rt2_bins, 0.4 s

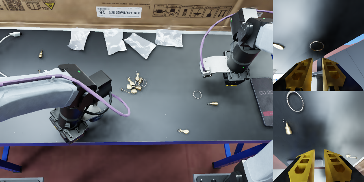R 327 -341 47, 1 -12 -99, 100 1 1, 18. L 156 151 23, -20 25 -95, -78 -63 0, 19. Camera 0 3 704, 39 -7 -92, -2 -100 7

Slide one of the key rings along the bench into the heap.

0 109 153 126 125 128 114 207 128 128 128 128 128 128 206
